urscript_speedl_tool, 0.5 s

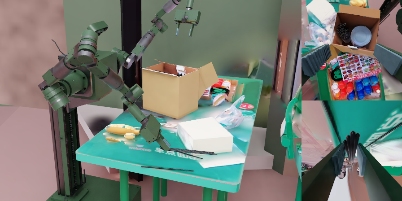R 73 758 1463, 65 75 -9, 15 -1 99, 22. L 207 382 2262, -20 90 -39, -87 1 49, 86. Camera 847, 0 34 94, 100 0 0

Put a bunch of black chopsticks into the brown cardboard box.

speedl(in_tool([-0.110, 0.149, -0.205, -0.04, 0.26, 0.63]), a=5) # right
rq_move(255) # right
speedl(in_tool([0.000, 0.000, 0.000, 0.00, 0.00, 0.00]), a=5) # left
rq_move(0) # left
